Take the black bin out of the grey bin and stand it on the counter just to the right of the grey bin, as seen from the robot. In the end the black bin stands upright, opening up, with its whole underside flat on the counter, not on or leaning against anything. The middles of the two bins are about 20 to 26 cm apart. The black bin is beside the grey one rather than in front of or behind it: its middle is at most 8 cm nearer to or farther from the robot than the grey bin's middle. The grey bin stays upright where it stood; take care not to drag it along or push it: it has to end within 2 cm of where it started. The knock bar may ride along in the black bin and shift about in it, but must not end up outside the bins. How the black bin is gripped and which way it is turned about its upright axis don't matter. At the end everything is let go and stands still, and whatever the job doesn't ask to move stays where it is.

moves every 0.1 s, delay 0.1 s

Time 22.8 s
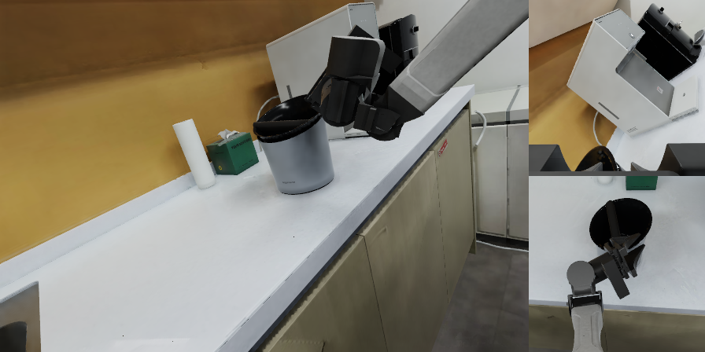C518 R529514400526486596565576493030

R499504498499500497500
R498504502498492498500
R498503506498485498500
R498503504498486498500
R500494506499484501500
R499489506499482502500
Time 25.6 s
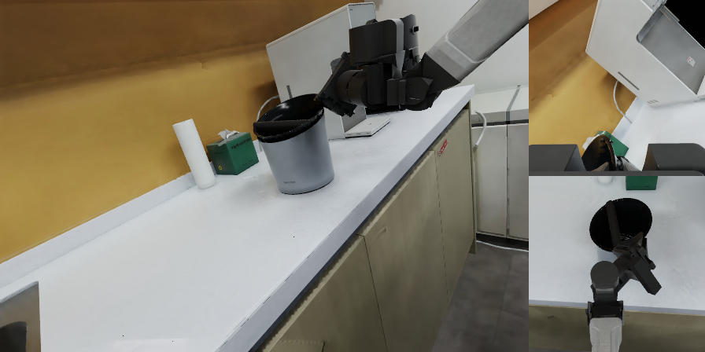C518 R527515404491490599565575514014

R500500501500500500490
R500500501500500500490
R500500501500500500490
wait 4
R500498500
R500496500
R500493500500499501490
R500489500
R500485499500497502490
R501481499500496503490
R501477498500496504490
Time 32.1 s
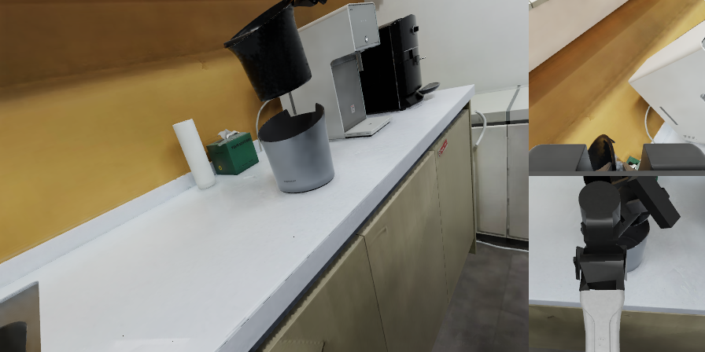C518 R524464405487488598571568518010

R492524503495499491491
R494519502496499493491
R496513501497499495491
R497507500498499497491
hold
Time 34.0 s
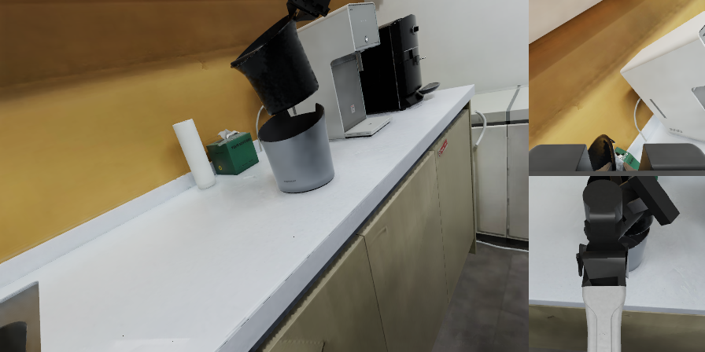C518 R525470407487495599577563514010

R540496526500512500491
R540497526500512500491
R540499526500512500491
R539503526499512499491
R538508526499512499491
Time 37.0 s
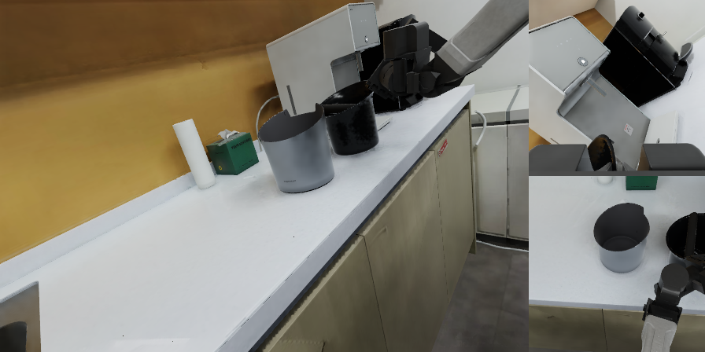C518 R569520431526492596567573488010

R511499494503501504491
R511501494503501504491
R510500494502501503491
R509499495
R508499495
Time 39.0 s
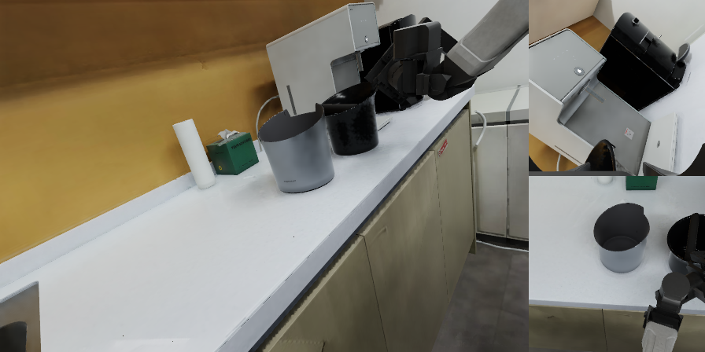C518 R572519429527490596563577490057

R499502501
R499502501
R499502501
R499502501
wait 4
R500498500
R501493493501499500518
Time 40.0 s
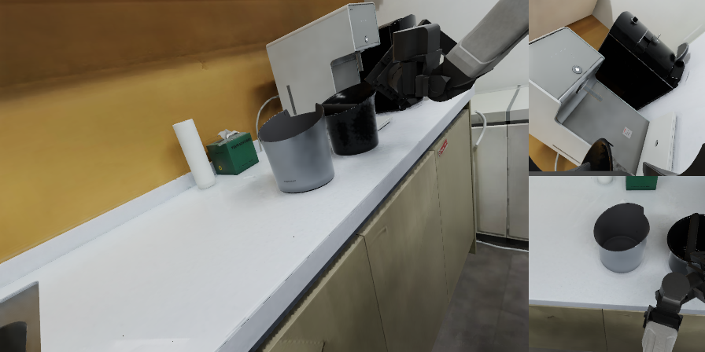C518 R572520430527491596563577489057

R502488486501499500518
R503482473501500500508
R503471463
R503463463503500502500
R497453455504500502500
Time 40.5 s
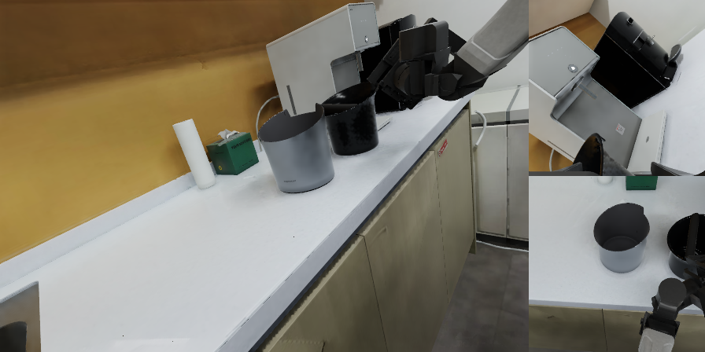C518 R574520424527493596565575487075

R495453447
R497468458
R500481475
R505494491
R507504497497502498500
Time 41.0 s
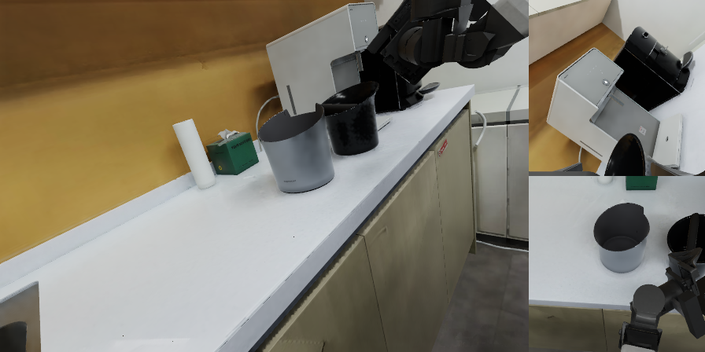C518 R570506410526489596563578492075

R506503497
R505501497
R505499497
R504496497
R503493497
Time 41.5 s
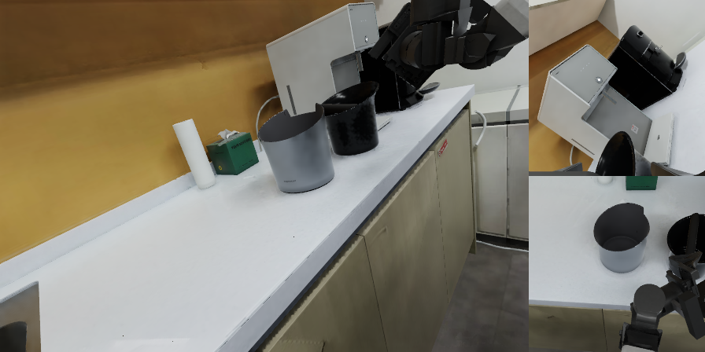C518 R571508409527491596564576489075

R501492498
R500495499
hold
hold
hold
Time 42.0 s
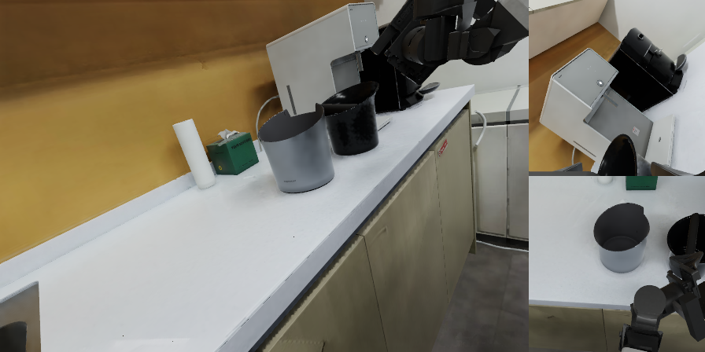C518 R572507409527490596564576490075

hold
hold
hold
hold
hold
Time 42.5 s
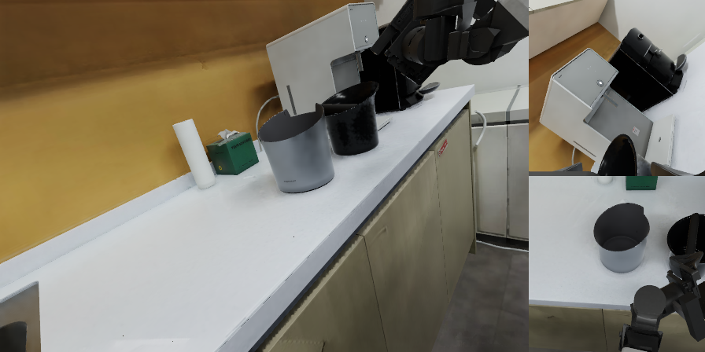C518 R572507409527490596564576490075

hold
hold
hold
hold
hold
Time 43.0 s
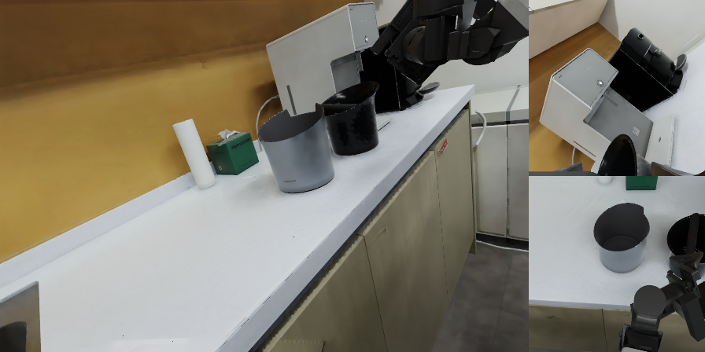C518 R572507409527490596564576490075

done
